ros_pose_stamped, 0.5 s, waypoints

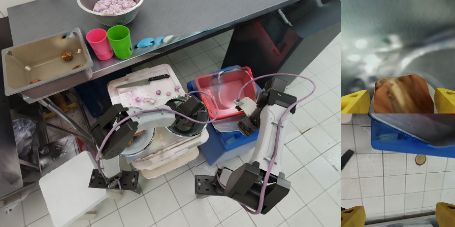R 211 -330 182, 15 -13 -98, 56 -80 19, 60. L 303 -74 52, 48 -16 -86, -34 -94 -1, 56. Camera -100 -28 840, 46 3 -88, 6 -100 0
right_pose: {position: {x: 0.2111, y: -0.3304, z: 0.1816}, orientation: {x: 0.948, y: 0.301, z: 0.051, w: 0.085}}
right_gripper: {position: 0.0602}
left_pose: {position: {x: 0.3031, y: -0.0737, z: 0.0521}, orientation: {x: 0.949, y: -0.169, z: 0.262, w: 0.039}}
left_gripper: {position: 0.0560}

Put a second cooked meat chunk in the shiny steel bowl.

right_pose: {position: {x: 0.2110, y: -0.3302, z: 0.1815}, orientation: {x: 0.948, y: 0.301, z: 0.051, w: 0.085}}
right_gripper: {position: 0.0598}
left_pose: {position: {x: 0.3058, y: -0.0370, z: 0.1795}, orientation: {x: 0.949, y: -0.158, z: 0.270, w: 0.043}}
left_gripper: {position: 0.0574}
